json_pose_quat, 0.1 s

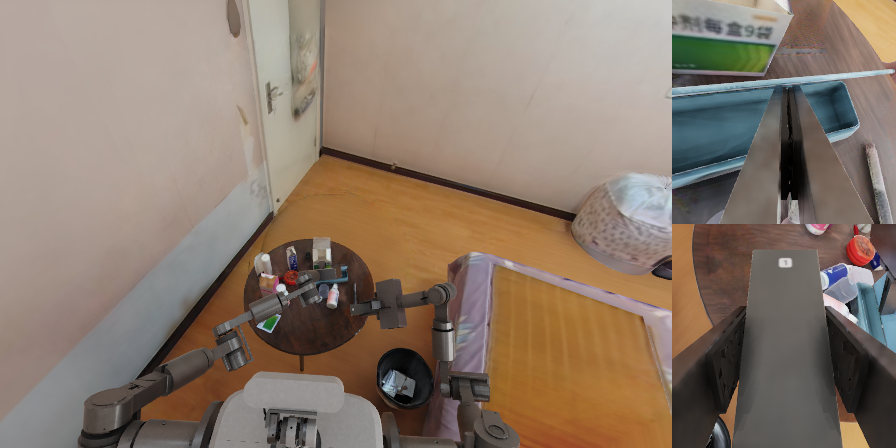R 515 -166 740, 20 67 -71, 91 13 39, 37. L 747 -26 639, 63 -29 -72, -5 -94 33, 0. Camera -114 -56 1858, 69 1 -72, 5 -100 3
{"right": {"position": [0.515, -0.166, 0.740], "rotation": [0.130, -0.553, -0.742, -0.356], "gripper": 0.037}, "left": {"position": [0.747, -0.026, 0.639], "rotation": [0.168, 0.927, 0.035, 0.335], "gripper": 0.000}}

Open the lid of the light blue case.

{"right": {"gripper": 0.026}, "left": {"position": [0.756, -0.025, 0.641], "rotation": [0.172, 0.927, 0.033, 0.332]}}
